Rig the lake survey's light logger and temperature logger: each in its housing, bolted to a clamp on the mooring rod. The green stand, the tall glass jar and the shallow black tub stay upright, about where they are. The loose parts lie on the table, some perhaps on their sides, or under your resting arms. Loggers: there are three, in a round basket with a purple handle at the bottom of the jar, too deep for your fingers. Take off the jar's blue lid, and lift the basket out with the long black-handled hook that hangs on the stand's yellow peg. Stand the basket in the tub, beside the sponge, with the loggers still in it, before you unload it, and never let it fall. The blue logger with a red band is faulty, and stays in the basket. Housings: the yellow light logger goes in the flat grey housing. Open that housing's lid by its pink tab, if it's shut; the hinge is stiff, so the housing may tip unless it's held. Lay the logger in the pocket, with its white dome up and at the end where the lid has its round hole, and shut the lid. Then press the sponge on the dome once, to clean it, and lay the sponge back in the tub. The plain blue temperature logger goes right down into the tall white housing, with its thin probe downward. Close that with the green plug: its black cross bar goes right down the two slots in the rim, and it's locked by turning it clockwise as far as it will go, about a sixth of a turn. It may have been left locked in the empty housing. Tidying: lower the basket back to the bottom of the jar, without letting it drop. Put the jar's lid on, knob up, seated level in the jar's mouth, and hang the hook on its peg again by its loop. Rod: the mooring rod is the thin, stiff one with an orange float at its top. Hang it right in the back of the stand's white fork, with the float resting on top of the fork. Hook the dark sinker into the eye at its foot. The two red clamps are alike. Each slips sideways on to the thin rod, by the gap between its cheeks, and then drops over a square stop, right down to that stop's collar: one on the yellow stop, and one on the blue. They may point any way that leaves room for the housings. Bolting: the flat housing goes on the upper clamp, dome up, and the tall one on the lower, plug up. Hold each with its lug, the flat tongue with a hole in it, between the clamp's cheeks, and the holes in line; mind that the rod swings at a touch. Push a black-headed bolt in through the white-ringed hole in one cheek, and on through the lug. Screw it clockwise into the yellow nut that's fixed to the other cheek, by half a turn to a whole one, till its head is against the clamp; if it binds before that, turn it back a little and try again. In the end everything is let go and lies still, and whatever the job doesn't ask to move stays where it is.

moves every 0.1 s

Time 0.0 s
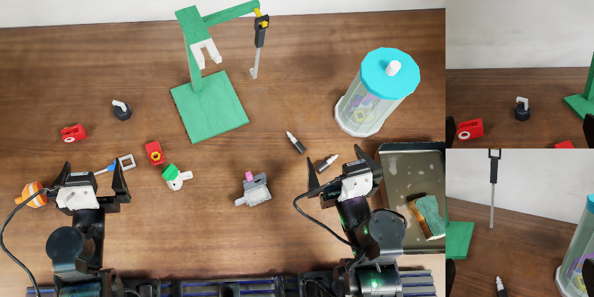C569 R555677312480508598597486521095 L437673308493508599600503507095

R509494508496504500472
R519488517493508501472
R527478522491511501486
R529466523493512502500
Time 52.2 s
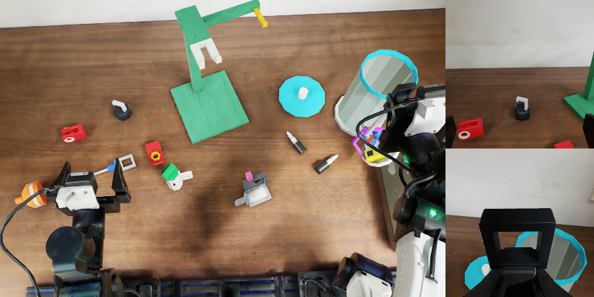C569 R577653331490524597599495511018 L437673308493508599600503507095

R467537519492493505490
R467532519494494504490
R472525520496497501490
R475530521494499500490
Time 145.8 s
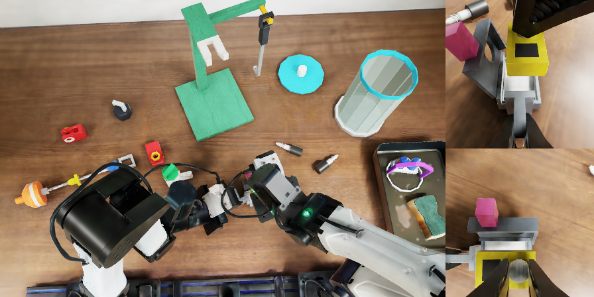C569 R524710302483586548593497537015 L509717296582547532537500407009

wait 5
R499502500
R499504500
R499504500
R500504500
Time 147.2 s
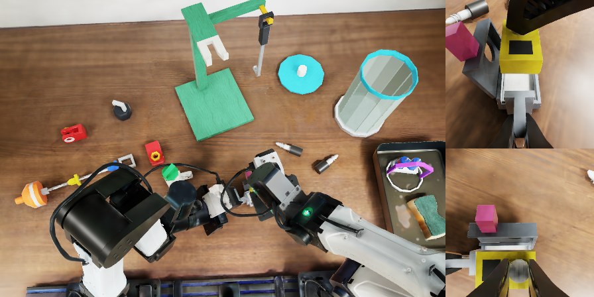C569 R524709303483585549593497537015 L509717296582547532537500407009

R502505498
R502504498
R502504497
R502504498
R502503498
R502503498
R502504498
R501504498
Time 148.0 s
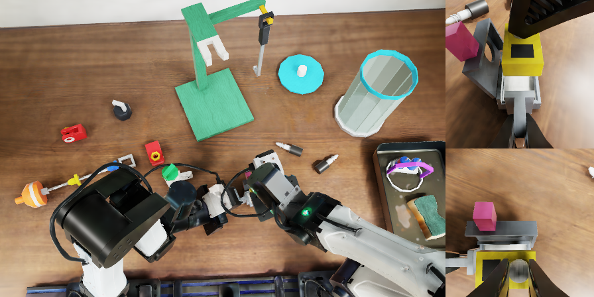C569 R524710303484586549593497537015 L509717296582547532537500407009

R500503499
hold
hold
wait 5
R501504499
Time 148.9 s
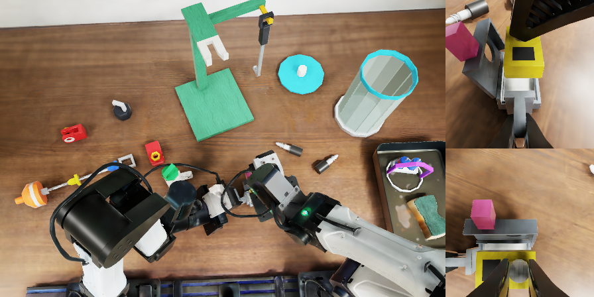C569 R524711303484586549593497537015 L509717296582547532537500407009

R501508498499500499490
R502509497
R501508498
R499507500
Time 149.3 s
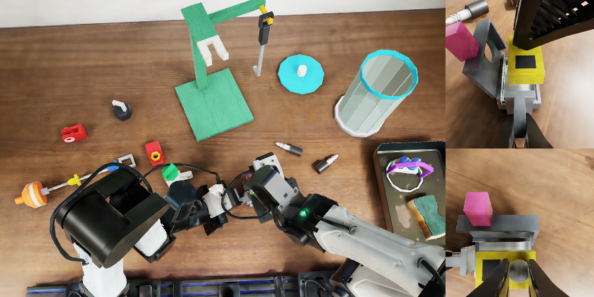C569 R525714302484586548593496537015 L509717296582547532537500407009

R499507500
R498507500
R497506501501500500490
R496505502
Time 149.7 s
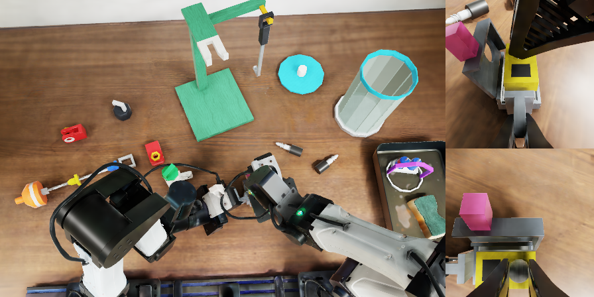C569 R524716303484586548593496537015 L509717296582547532537500407009

R497503500
R497501500
R498499500
R498499500
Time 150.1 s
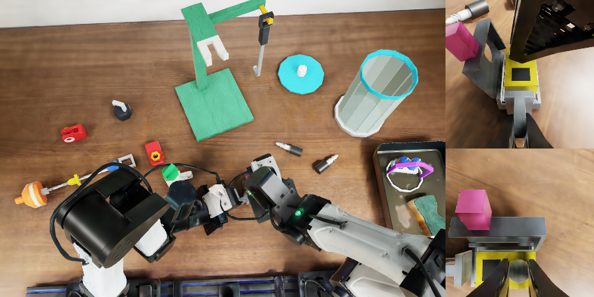C569 R524717303485586548593496537015 L509717296582548532537500407009

R497498500
R498498500
R498498500
R498499501
R499499501
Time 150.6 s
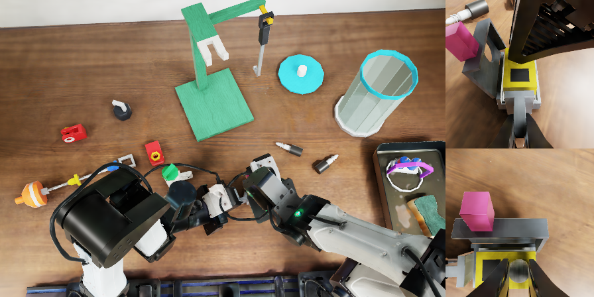C569 R524717303485586549593496537015 L509717296582547532537500407009

hold
hold
hold
R499500500
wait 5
R499499500
R499499500
hold
hold
hold
hold
R500501500
R500503499
R500504499
R501505499
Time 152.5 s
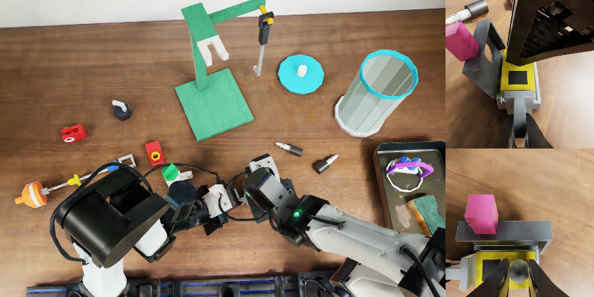C569 R523717303484586549593496537015 L509717296582547532537500407009

R501506499
R501507499
R501506499
R502504499
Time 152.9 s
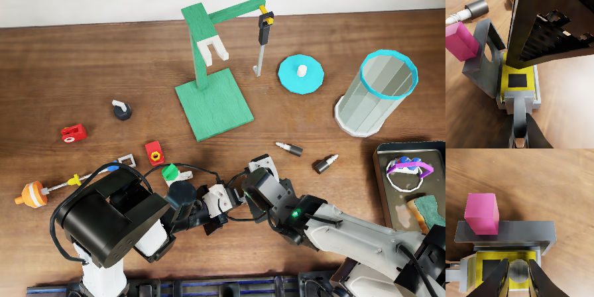C569 R523717303484586549593496537015 L509717296582547532537500407009

R502504499
R502504499
R502504498
R502504498
R502504498
R502504498
R502504498
R502504498
R502504498
R502504498
R502504498
R502500499500500501490
R501495500
R502491500
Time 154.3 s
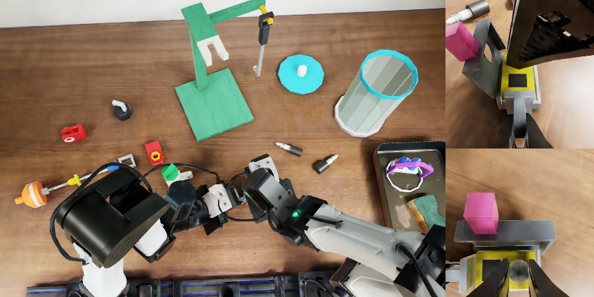C569 R523718303484586549593496537015 L509717296582547532537500407009

R502488500
R501484502
R499481503502500503490
R498479504502500503490 L499500503
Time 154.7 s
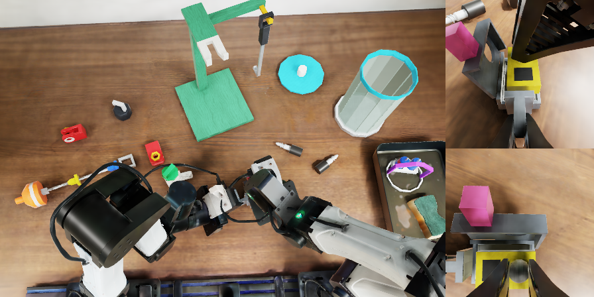C569 R525716302486587548593495537015 L509717296582547531536499407009

R497478505502500504490 L499500503
R497478505502500503490 L499500502
R499479503501500502490 L500499502
R499482504 L500500502
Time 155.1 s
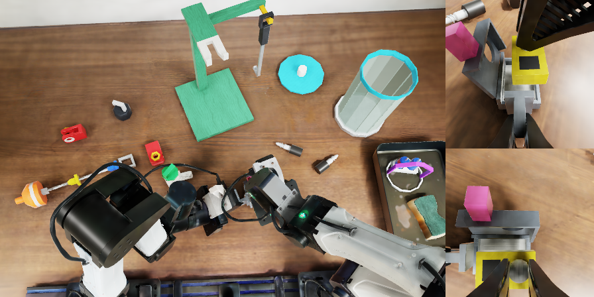C569 R525713301486587547593494537015 L509717296582547531536499407009

R497484506502500503490 L499500503
R496487506502500503490 L499499503
R497488505502500503490 L500499502
R497488505501500503490
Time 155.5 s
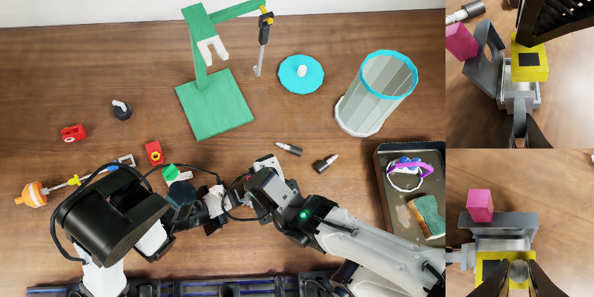C569 R525712301486587548593495537015 L509717296582547531536499407009

R497488505501500503490
R496490504501499503490
R497495502
hold
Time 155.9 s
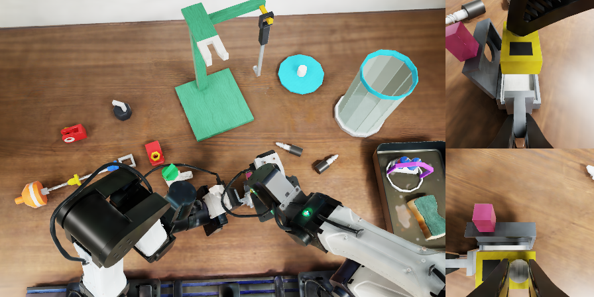C569 R525710302484586549593497536015 L509717296582547531536499407009

hold
hold
hold
hold
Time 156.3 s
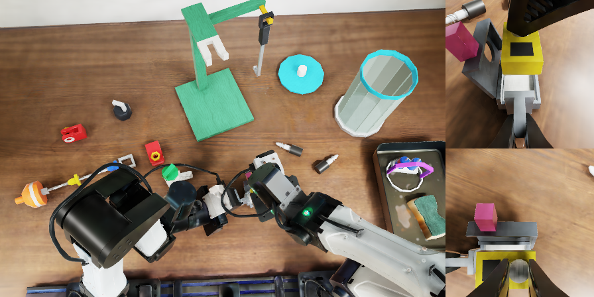C569 R524710302483586548593497537015 L509717296582547531536500407009

hold
R500502500
R499503500
R499503500
R499503500
R500503500
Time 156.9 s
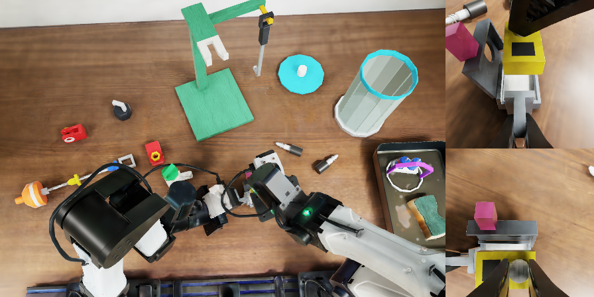C569 R524710303483586548593497537015 L509717296582548532536500407009

R500503500
R500504499
R501504498
R502504498
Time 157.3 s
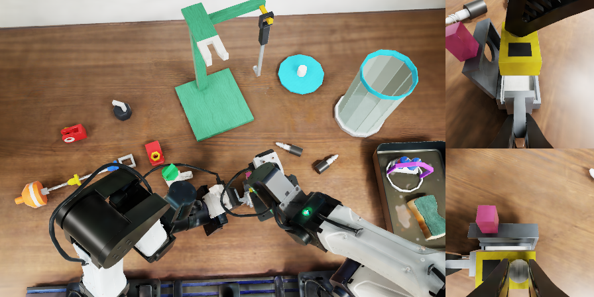C569 R524710303483586549593497537015 L509717296582548532536500407009

R502504499
R502504499
R502503499
R502502499
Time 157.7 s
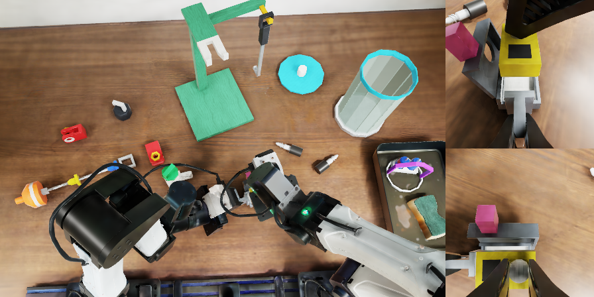C569 R524710303483586548593497537015 L509717296582548532536500407009

R502502499
R502502498
R502503498
R501503499
R501502499
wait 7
R501505499
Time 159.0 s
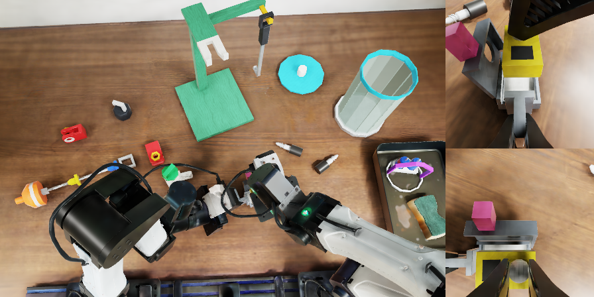C569 R524711303484586549593497537015 L509717296582548532536500407009

R501509497499500499490
R501509497
R499508498
R497507499
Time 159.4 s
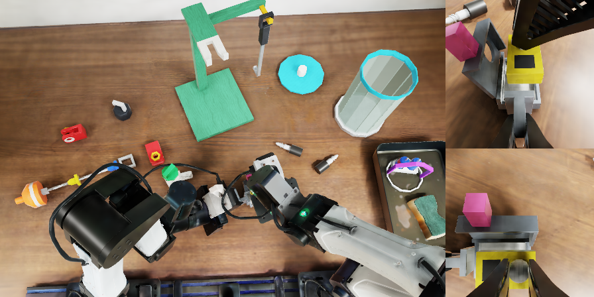C569 R525714302485586548593496536015 L509717296582548532536500407009

R498507499
R497506500
R495506502501499501490
R495505502
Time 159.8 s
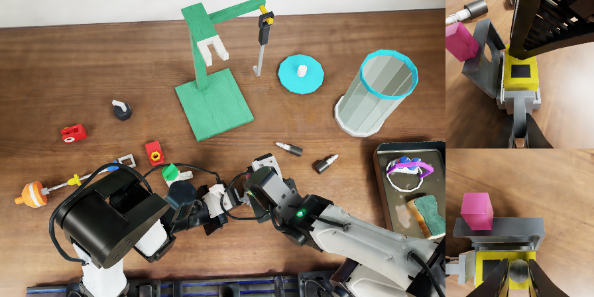C569 R524716303484586549593497536015 L509717296582548532537500407009

R497503500
R498501499
R498500499
R498500499
R498500499
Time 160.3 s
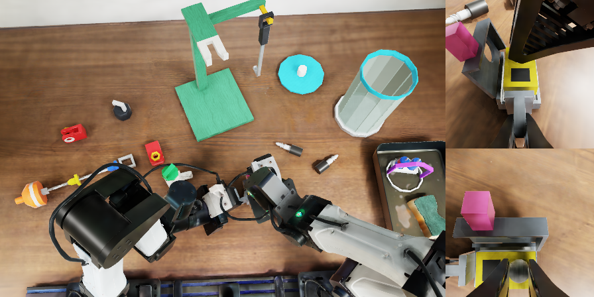C569 R523716303484586549593497537015 L509717296582548532537500407009

hold
hold
hold
hold
R500500500
R500499501
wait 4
R500501500
R501503500
R501504500
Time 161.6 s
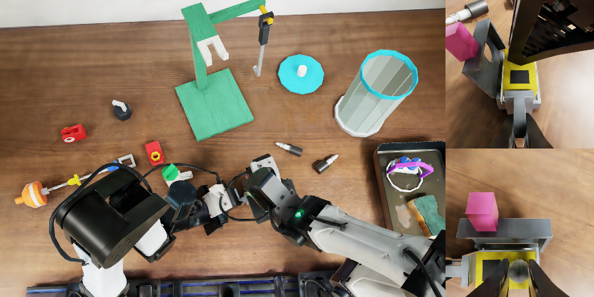C569 R523717303483586549593497537015 L509717296582548532537500407009

R501506499
R501506499
R500505500
R500504500
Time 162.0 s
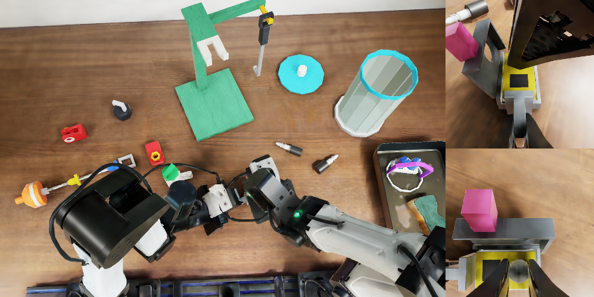C569 R523718303484586549593497537015 L509717296582548532537500407009

R500502500
hold
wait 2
R501501499500500500514
R501501499500500500513
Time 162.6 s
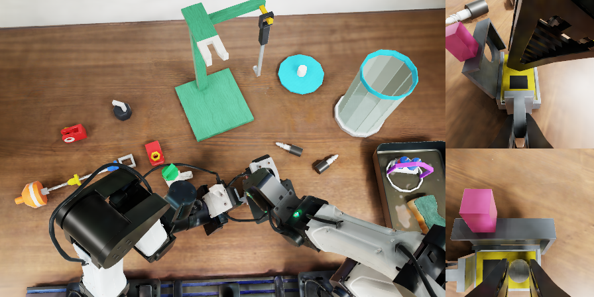C569 R523718303484586549593497537022 L509717296582548532537500407009

R501501499500500500511
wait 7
R495491504502500502500
R491484507504500504500
R490474505505500506500
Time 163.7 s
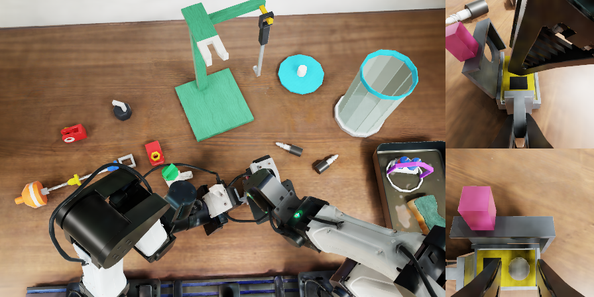C569 R523718303483586549593497537027 L509717296582548532537500407009

R489465504506500507500
R491461500505500506500
R492459499505501506500
R495469498503502504500
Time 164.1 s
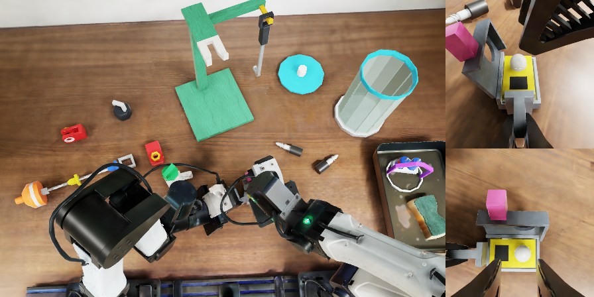C569 R523710300481584550592498538027 L509717296582548532537500407009

R497478499502502502500
R499486499500502500500
R499487499
R498486500501502501500
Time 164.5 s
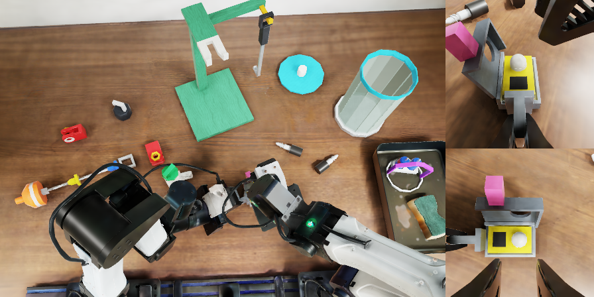C569 R525709298484586548592496538027 L509717296582548532537500407009

R498486500501501501500
R499487500501501501500
R497485502
R495485504502501503500
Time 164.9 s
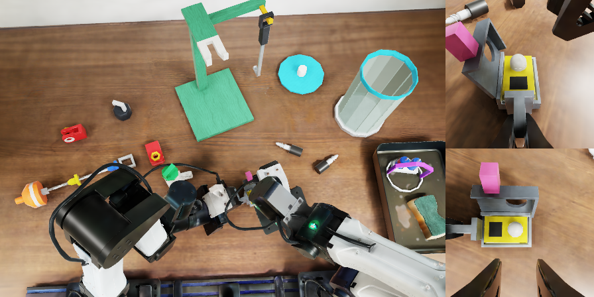C569 R527709296485587547592495538027 L509717296582548532537500407009

R494487505502501502500
R493487505502501502500
R493487505502501503500
R493488505502501503500
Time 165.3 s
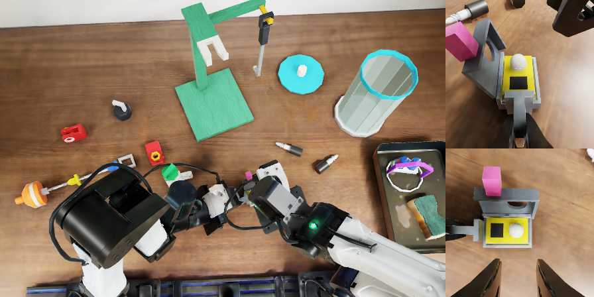C569 R526708296485587547592496538027 L509717296582548532537500407009

R495491504502501502500
R497494503
R499497501
hold
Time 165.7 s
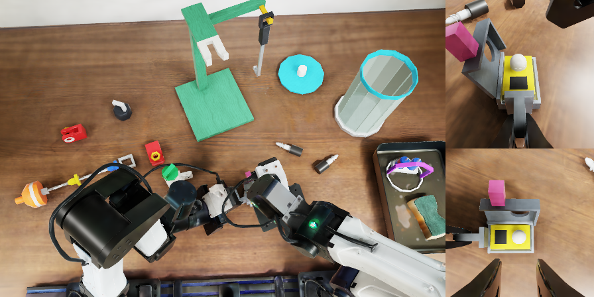C569 R525706297484586549593496537027 L509717296582548532537500407009

hold
hold
R502501510497499500473
R504502519495498500473
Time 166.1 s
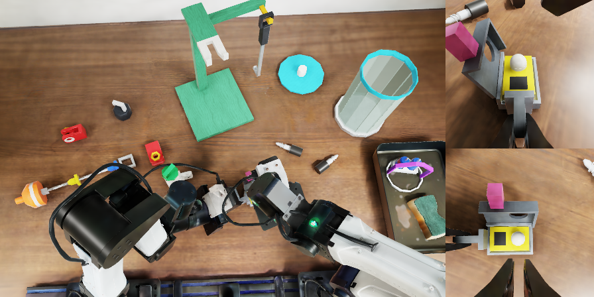C569 R526705299484586549593497535004 L509717296582548532537500407009

R506500527488497501492
R504499529483495503500
R497494527480493507500
R491492523478492511500
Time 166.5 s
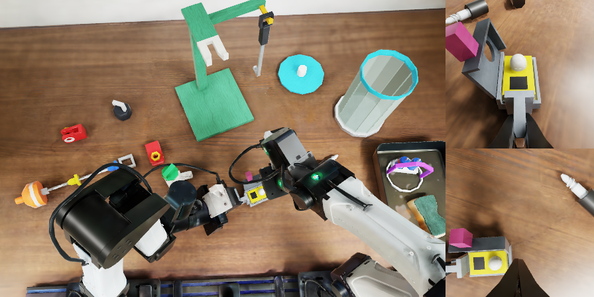C569 R529703310485593535595504531000 L509717296582548532537500407009

R484492520478492514500
R479492519479493516500
R473496516479493516500
R470499515478493516500
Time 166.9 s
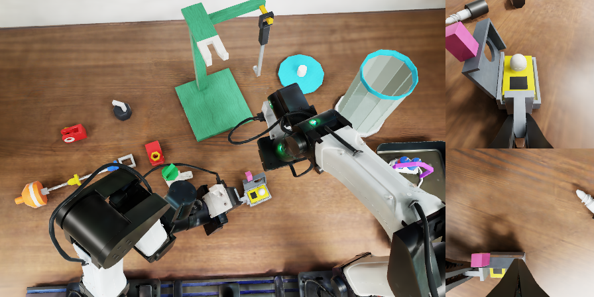C569 R525699317474596513593521530000 L509717296582548532537500407009

R464509512478492514500
R460517510478491512500
R466529499482490506500
R473537490487490501500
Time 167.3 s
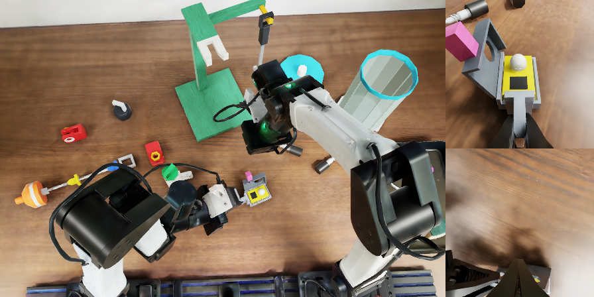C569 R515704321468594492590533529000 L509717296582548532537500407009

R481532485491491499500
R491521484495494500500
R500512484498496502500
R506510478497497502500
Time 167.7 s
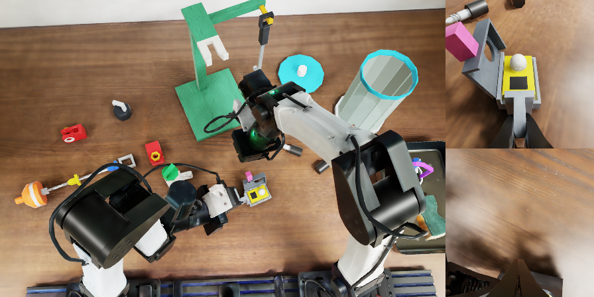C569 R513710318470595487589533532000 L509717296582548532537500407009

R509509471497498501500
R507504473499498502500
R507503473499498503500
R507502474498498502500
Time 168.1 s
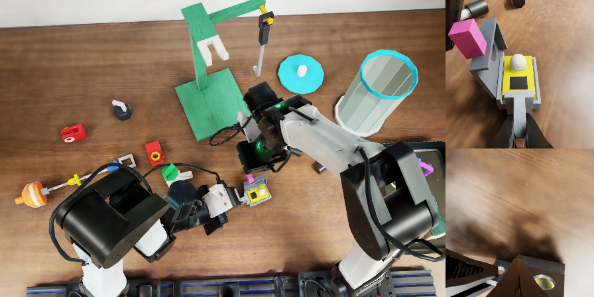C569 R515711312470594487589533533000 L509717296582548532537500407009

R508501474497498501500
R506501476497498501500
R506502476497499502500
R507505475497499501500
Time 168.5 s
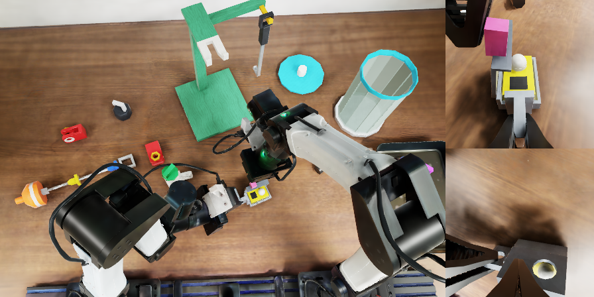C569 R517710307470594487588533534000 L509717296582548532537500407009

R507508475497499501500
R506510477497499502500
R506512477497499501500
R506514478497499501500
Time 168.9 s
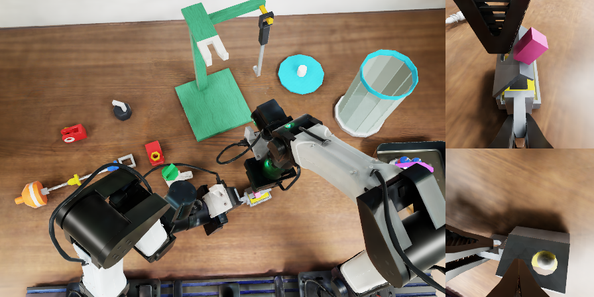C569 R518712303470594487588533534000 L509717296582548532537500407009

R505514480497499501500
R504512483497500501500
R503511486497500501500
R503512487497500501500
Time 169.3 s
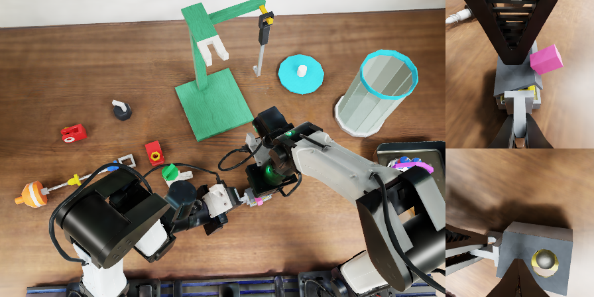C569 R519714301470594487588533534000 L509717296582548532537500407009

R503513487497499501500
R503512486496499501500
R503512486496499501500
R503513487496499501500
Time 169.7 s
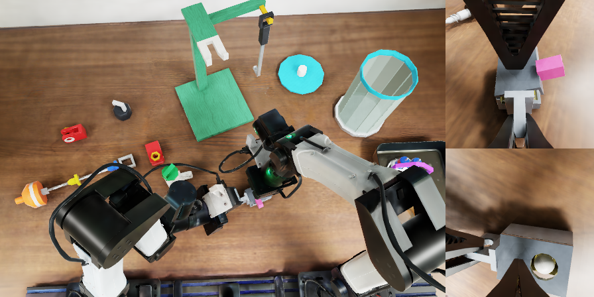C569 R519716301469594488588533534000 L509717296582548532537500407009

R503512487496499501500
R503511487496499501500
R503510487495499500500
R503509487495499500500
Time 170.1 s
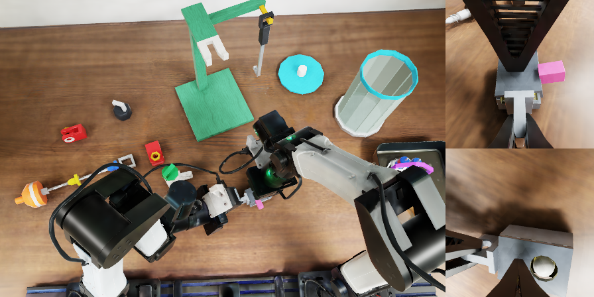C569 R519717300469594488588533534000 L509717296582548532537500407009

R503509487495499500500
R503509488495499500500
R502508489496499501500
R501506492497500501500
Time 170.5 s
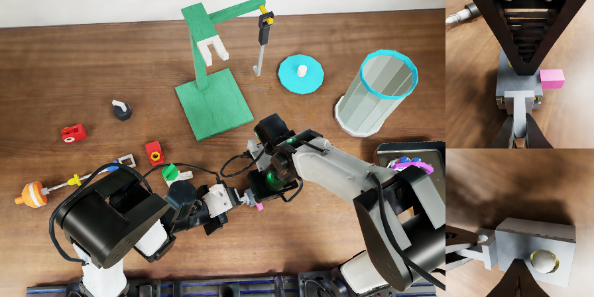C569 R520718298469594486588534534000 L509717296582548532537500407009

R500504495
R501504496
R502503497
R502503497
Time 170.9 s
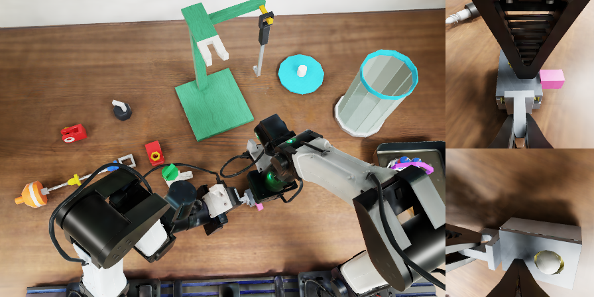C569 R519718298468594486587535533000 L509717296582548532537500407009

R502503497
R502503498
R502503498
R502503498
R502503498
R502503498
R503503498
R500497502501500500540
R497490507503500501540
R500484511505500499540
